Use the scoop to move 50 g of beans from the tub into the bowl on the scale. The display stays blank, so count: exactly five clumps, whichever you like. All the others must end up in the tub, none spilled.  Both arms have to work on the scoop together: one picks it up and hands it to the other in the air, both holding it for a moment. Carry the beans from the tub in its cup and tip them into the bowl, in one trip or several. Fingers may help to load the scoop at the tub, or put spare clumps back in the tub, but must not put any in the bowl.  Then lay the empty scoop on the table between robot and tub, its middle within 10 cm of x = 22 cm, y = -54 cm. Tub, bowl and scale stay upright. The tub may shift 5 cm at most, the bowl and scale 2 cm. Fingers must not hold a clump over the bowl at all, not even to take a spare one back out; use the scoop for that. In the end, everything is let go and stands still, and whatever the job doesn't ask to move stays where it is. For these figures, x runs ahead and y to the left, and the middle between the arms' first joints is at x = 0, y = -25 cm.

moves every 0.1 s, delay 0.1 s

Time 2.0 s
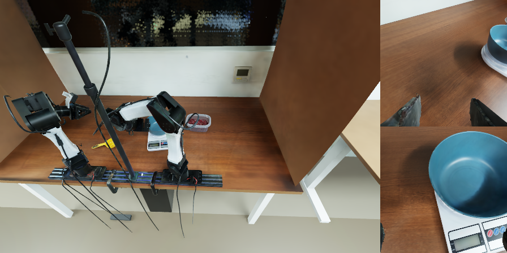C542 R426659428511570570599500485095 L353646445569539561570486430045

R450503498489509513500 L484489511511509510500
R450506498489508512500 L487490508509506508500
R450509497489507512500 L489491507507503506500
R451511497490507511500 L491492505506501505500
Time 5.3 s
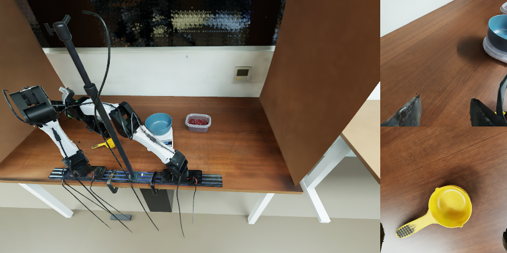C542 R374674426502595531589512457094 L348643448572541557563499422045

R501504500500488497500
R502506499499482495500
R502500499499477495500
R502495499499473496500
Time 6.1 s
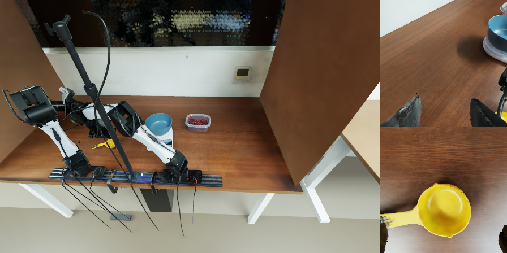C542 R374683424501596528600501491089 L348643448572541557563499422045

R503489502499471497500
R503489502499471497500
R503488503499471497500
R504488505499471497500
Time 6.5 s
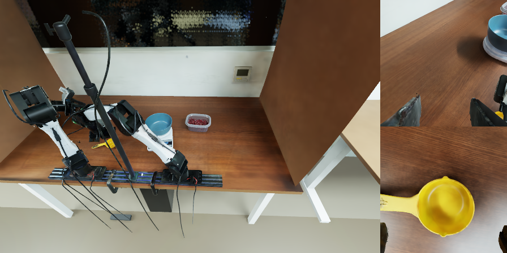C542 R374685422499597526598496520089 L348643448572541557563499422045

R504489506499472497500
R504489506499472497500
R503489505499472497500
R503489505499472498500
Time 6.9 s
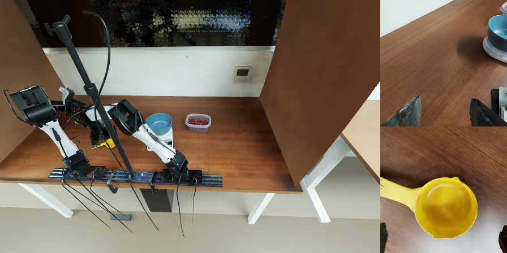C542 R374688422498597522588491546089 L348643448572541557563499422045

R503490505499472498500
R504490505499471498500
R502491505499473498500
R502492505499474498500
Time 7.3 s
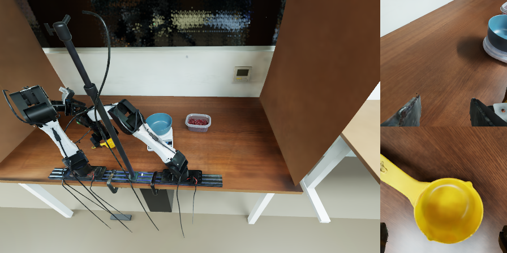C542 R375690422498598519572488569089 L348643448572541557563499422045

R501498507500479500500
R501505508500485501500
R504504507499491500500
R505504507499495500500
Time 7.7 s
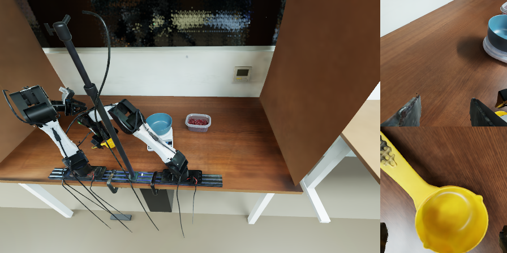C542 R374692423496598519557487581089 L348643448572541557563499422045

R503506507499497501500
R504510507
R506512506
R506513506
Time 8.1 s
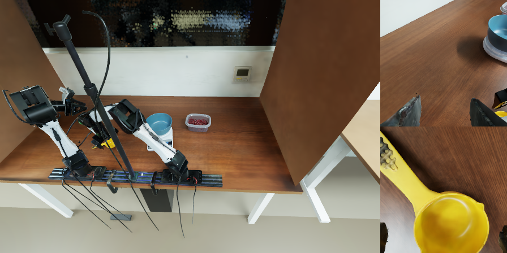C542 R373693423494598519554487583089 L348643448572541557563499422045

R506511506
R507513505
R507515505
R507515505
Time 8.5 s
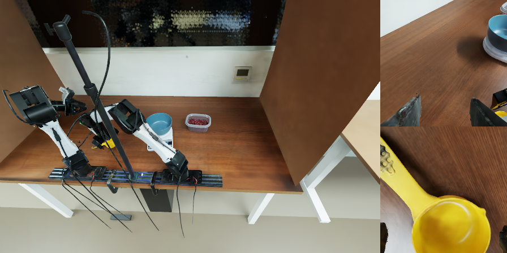C542 R373694424493598519554487583089 L348643448572541557563499422045

R508513505
R507510505
R507508505
R507507504
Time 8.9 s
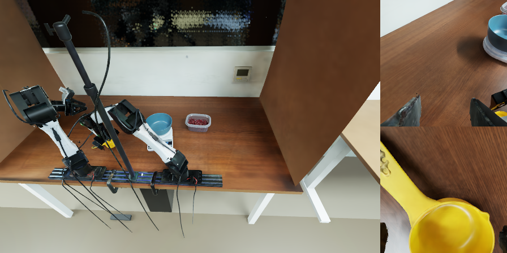C542 R373696424494598519554487583089 L348643448572541557563499422045

R506507504
R506507504
R505505504
R504504502
R502503500
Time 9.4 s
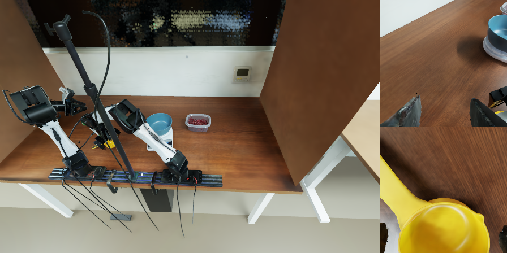C542 R374697425494598518554488583089 L348643448572541557563499422045

hold
hold
hold
hold
R499499500501500500460
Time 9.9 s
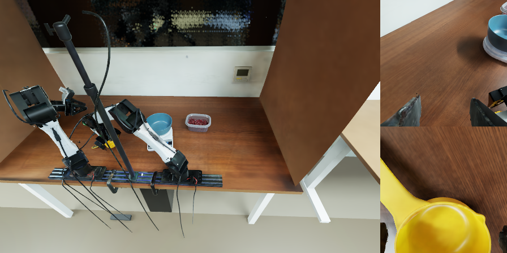C542 R375698425495598517554488584089 L348643448572541557563499422045

R500499500500500500460
R500499500500500500479
R499499500500500500483
R500499500501500500483
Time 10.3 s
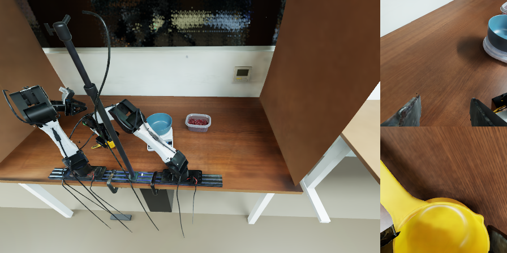C542 R375698425495598517554488584063 L348643448572541557563499422045

R500499500501500500483
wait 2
R500499499
R500498499
R502487500
R503477502500500501490
R504462503500499501490
R503448504500498503490
R498439509502498507490
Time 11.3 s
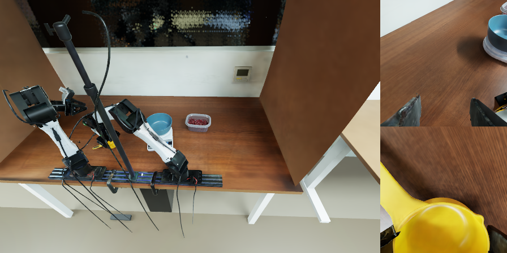C542 R378697424500599515553488584063 L348643448572541557563499422045

R496430514503498511490 L504501499
R500425516503497512490 L507501497500501500500
R502428515502497511490 L511502495
R508433516502495512490 L519503491500503500500
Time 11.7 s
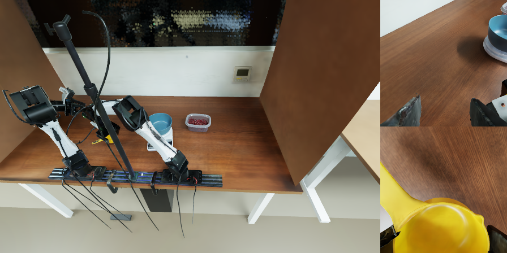C542 R381684426498599514551489585061 L348643448571541557563499422045

R512437516501493512487 L527505487500504499500
R518441515500492511487 L531506486499504499500
R525450514500491511487 L534507485498504498500
R530458514499490511490 L536507483497504497500
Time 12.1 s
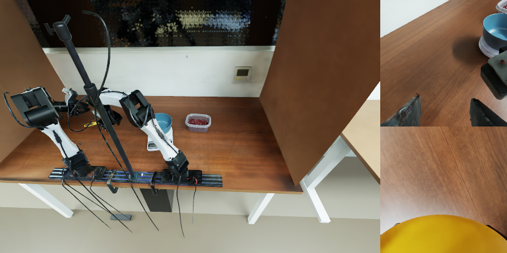C542 R386670432490599513548493587059 L354643446572541556560502420045

R529463512499489510490 L535507483497504497500
R530470514499488511490 L534507483497504497500
R531475514499487512490 L534508483497504497500
R533479513498486512490 L533509483496503497500
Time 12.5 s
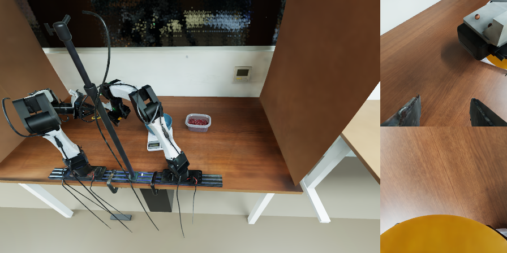C542 R397664438482598509542499591059 L364644442574541553556503418045

R533480513498486513490 L535509482495503496500
R529480511499486513490 L535509482495503496500
R524481509500486513490 L532510482494503496500
R512481504501489511490 L521510486493501496500
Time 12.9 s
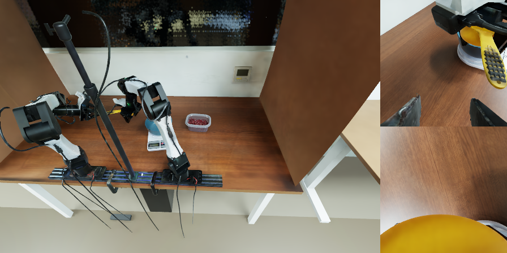C542 R410664444474597502534507594059 L374644439577540550552505415045

R506481501502491509490 L519511488493501497500
R503481499502492508490 L519512488494501498500
R504481500502494507490 L520512487494502498500
R505481501502496507490 L517511488494501498500
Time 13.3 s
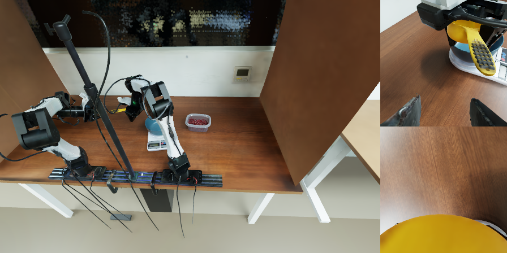C542 R413663446469595499527510596059 L380645437578540548551503414045

R504481500502497506490 L515512489494501499500
R503482499502497506490 L512512490495501499500
R501482498502498505490 L511511491495501499500
R500482498502498505490 L510512491495501499500
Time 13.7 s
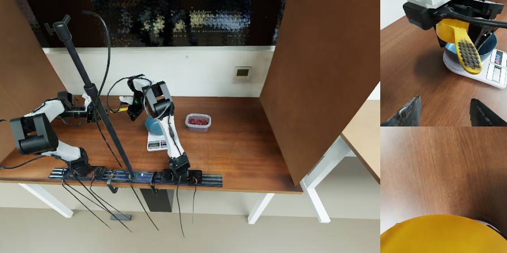C542 R415663447467595498525510596059 L384645435579539546550502413045

R500482498502499505490 L511512491496501500500
R500482498502499505490 L510512491496501500500
R500482498502499504490 L507511492496500500500
R500484498502499504490 L505511494496500500500
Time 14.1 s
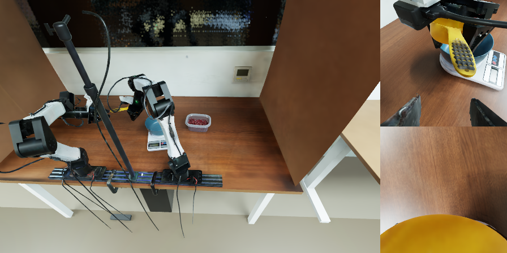C542 R415662447466594498523510597059 L386645434580540545549502413045

R499490498 L504511495496500500500
R499496500 L504511495496500500500
L503511494497500500500
L503511494
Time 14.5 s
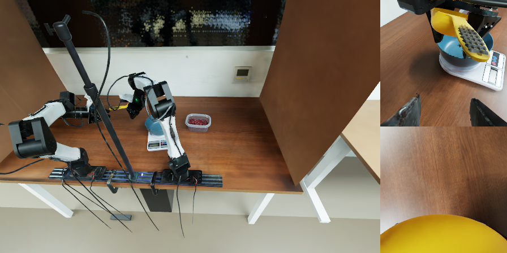C542 R415659446463593499522510597059 L387645434580540545549500413045

L502508496
L501505498
L501503499
hold
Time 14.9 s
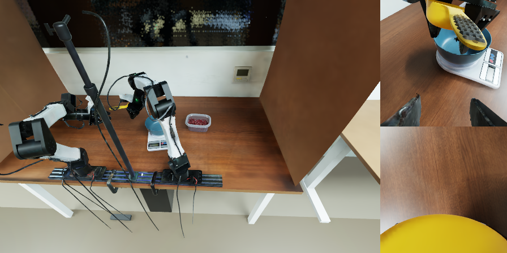C542 R415659446463593499522510597059 L387648433580541544549499413045

hold
hold
hold
R501503500499501497490
R502505500498501495490
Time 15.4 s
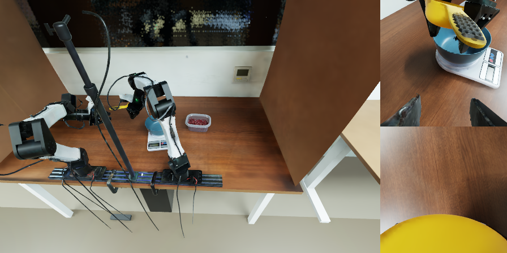C542 R415659446463593499522510597059 L387648433580541544549499413045

R504510500497502491490
R504514503496502488490
R503517504497502488490
R502518505498502489490
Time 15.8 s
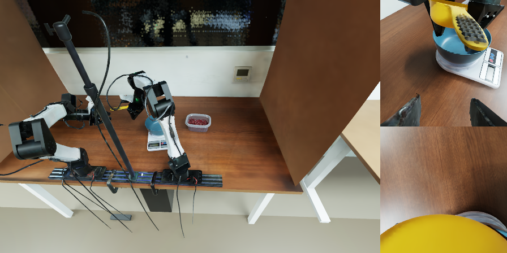C542 R417660445470595495524513596059 L387648433580541544549499413045

R501515503498502490490
R500514501498501490490
R499515501498501489490
R498513501499501491490
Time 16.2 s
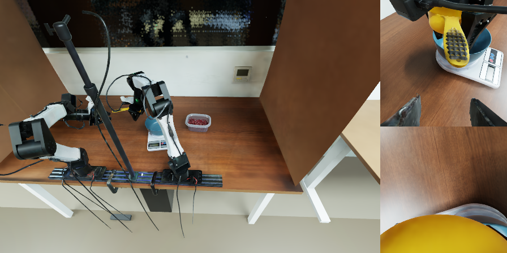C542 R419663446477597492527514595059 L387648433580541544549499413045

R498512501499501492490
R499512501499501492490
R498510501499500493490
R497510501500500495490
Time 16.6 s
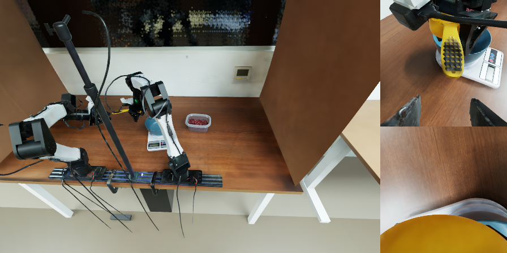C542 R420664445483598490529514595059 L387648433580541544549499413045

R496508501501500496490
R496507501501500496490
R497507500500499496490
R496507500500499497490
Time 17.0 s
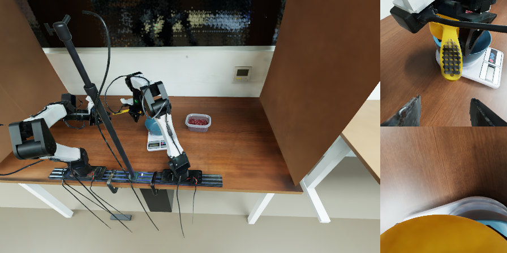C542 R420665445485598490529514595059 L387648433580541544549499413045

R497507501
R498504501
hold
hold
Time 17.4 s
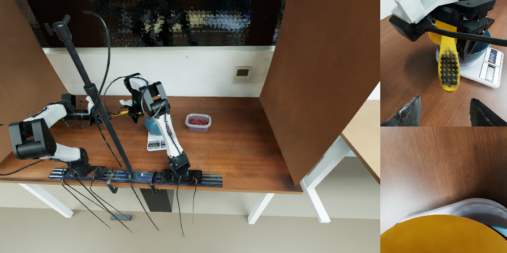C542 R419667446487599490529513595059 L387648433580541544549499413045

hold
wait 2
L505501502499500502500
L510503505498501503500
L514506507496500504500
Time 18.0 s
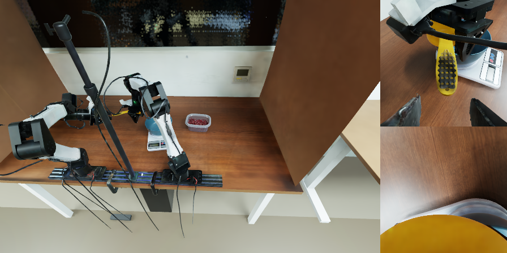C542 R419667446487599490529513595059 L389648433580541544548500412045

L514508509494498505500
L512510509493497504500
L508511508493496504500
L505510507494495503500
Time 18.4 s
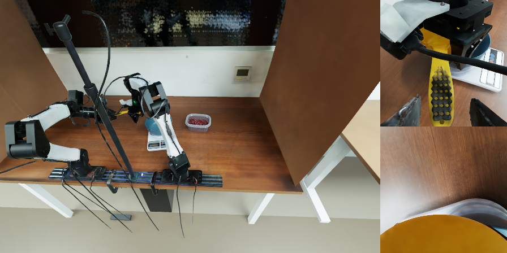C542 R419667446487599490529513595059 L395648435579544541545502411045

L504509507495496502500
L504507507495497501500
L505507506496497501500
L505506506497497501500
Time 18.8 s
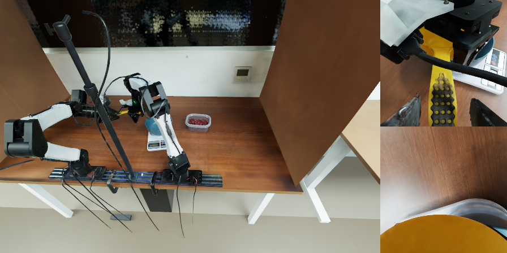C542 R419667446487599490529513595059 L397650437578546541547500411045

L503506505497497501500
L502506504497498501500
L500506504497498501500
L499505503497498501500
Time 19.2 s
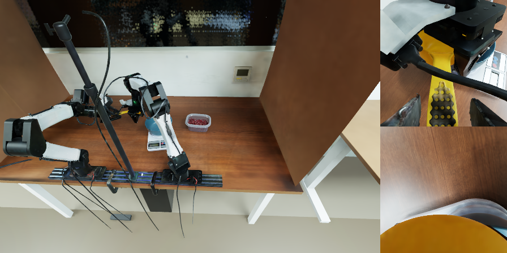C542 R419667446487599490529513595059 L399650438578547542547500412045

L499505503498498501500
L499504502
L498504502
L498504502
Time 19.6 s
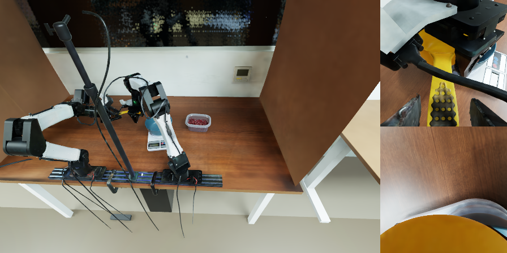C542 R419667446487599490529513595059 L399650438578547542548499412045

L499503502499499501461
L499503501499500501461
L499501501499500501484
L500501500499500501488
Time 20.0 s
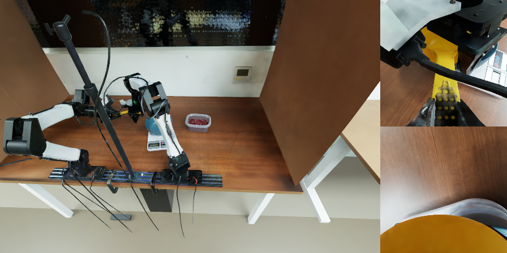C542 R419667446487599490529513595059 L399651439577548542549499413019

L500500500500500500488
L500499500500500500488
L500500500
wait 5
R500499500500500500530
R500499500500500500530
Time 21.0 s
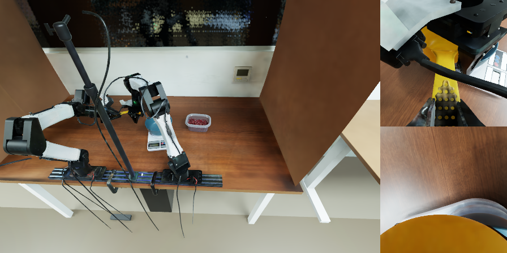C542 R419667446487599490529513595064 L399651439577548542549499413019

R500499500501500500518
L500498500
R501500498 L500498500
R502500498 L500498500
R502501499 L500498500
R502501499 L500498500
R502499498 L501498500
R503498498 L501498500
R504490499501500501500 L500498500
R504483501 L500498500
R506469502504500503500 L501498500
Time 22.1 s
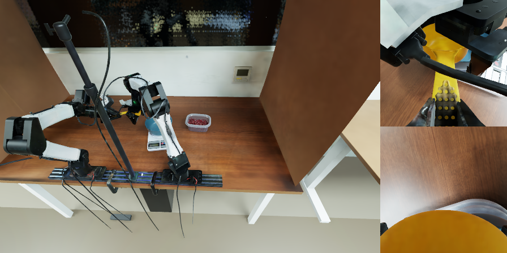C542 R419667445488599489529514595087 L399652439577549542549498413019

R506456507508501506500 L501498500
R510448508511501508500
R514445508513501509500
R514459508510501507500
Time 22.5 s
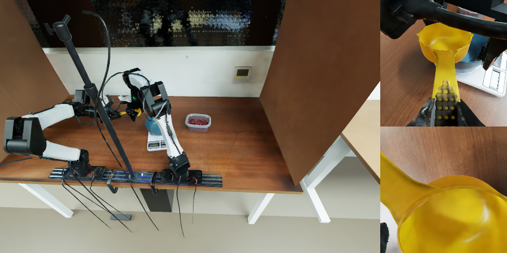C542 R421657444485599493528511595087 L399652439577548542549498413019

R518468507508506506500
R522475506507510505500
R527483505504517504500 L502499500
R528491506502523503500 L503499500
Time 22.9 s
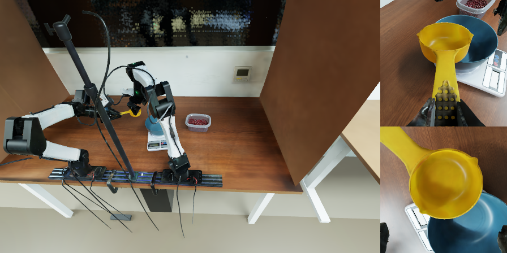C542 R426647445479598502532505595087 L399652439577548542549498413019

R528500507500527501500 L514500498
R529505507498529500500 L523500496501499499490
R529504508499529499500 L532504493500497499490
R529502509500528499500 L534512491497494499490
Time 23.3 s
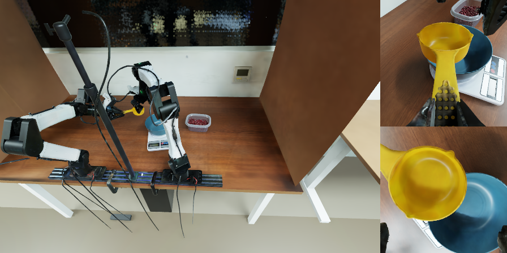C542 R432647446478597507553506585087 L406648438580545541544503410019

R524500508501523499500 L525517493494493500490
R524501508501523500500 L525517493493492499490
R526502510501525499500 L529515493495493499490
R525502508501522499500 L526514494495493500490
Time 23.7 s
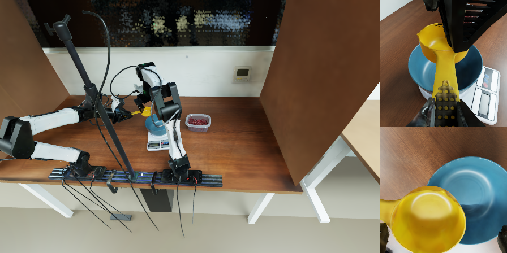C542 R438647447480597510569507572087 L418649435580543542545503411019

R524504508500523498500 L527513496496493500490
R526505508500524498500 L529514498497492500490
R525504508500522498500 L525513499498492500490
R526503507501523498500 L524517500497491501490
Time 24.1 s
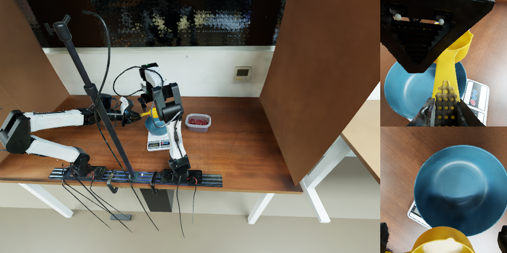C542 R442648448482598512582508557087 L431649432582540541544501410019

R527501507501524499500 L527516500498491501490
R525501506501521499500 L523515500498491501490
R526501507501522499500 L524512502498491501490
R526502507501523498500 L529506504500491499490
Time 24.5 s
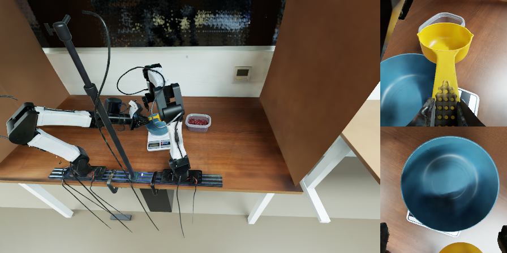C542 R448649449485598514591508540087 L441653429582541540544499410019

R525501507502521498500 L527503505501492499490
R527502507502524498500 L529502509502491498490
R530502507501526498500 L532503512502491497490
R525501506501521498500 L523504512501492498490
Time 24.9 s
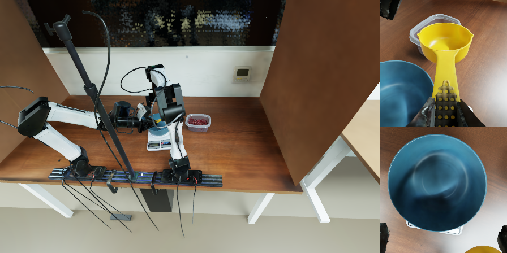C542 R452650450488598515597508522087 L452656427582540542546499411019

R527502506501523498500 L519510515501493500490
R529504505501525498500 L521511520502494499490
R533505506500529498460 L521510519502495499490
R534504506501530498460 L515511515501495500490
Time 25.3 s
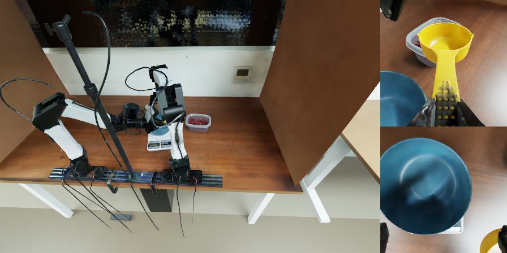C542 R458651452492598516600508501077 L460660431581539544548499412019

R534505506501531498480 L508503510501496499490
R535507506500531498500 L505498508501496499490
R535506506500532498500 L503496507501496499490
R535508506500532497500 L502496507501496499490
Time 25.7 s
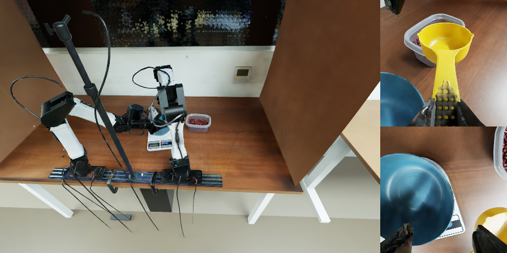C542 R466652453496599516596508473047 L462663432580540544549499413019

R534510506499531497500 L501498506501496499490
R534512505498531497500 L501499506501496500490
R535514505498531497500 L501499505501497500490
R535516505497532497500 L501498504
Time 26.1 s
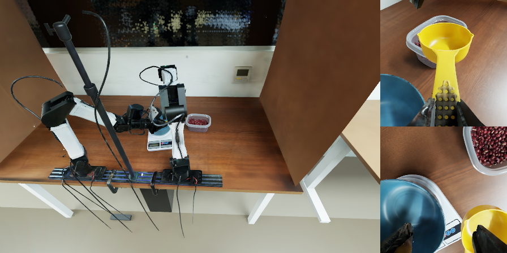C542 R473653455501599517585509447047 L463662433579540546550500414019

R535516505497532497500 L500499502
R535515505496532497500
R535513505497531497500
R535511506498531497500
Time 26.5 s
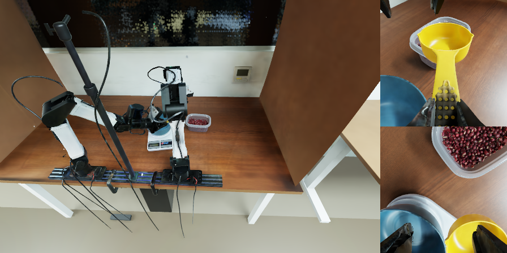C542 R481657456505599513566507425047 L463662434579539548552500414019

R535507508499531496500
R535506509499531496500
R535506509499531496500
R535507508499531496500
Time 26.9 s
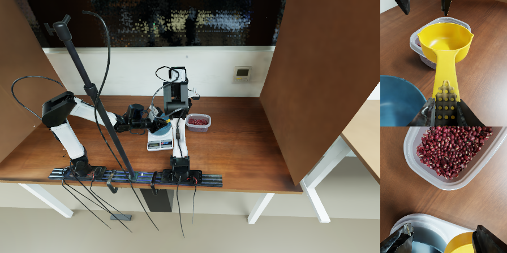C542 R488659457508599508542504409047 L463662434579539548552500414019

R534507507500530496500
R532506507500528496500
R528505505499523496500
R526504505499520496500
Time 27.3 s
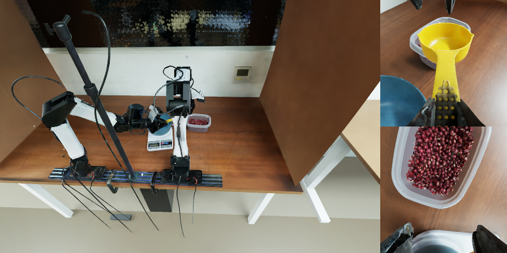C542 R495661459510599504517502401047 L463662434579539548552500414019

R523504505499517496500
R523504505500516496500
R522505504499515496500
R520504503499512496500
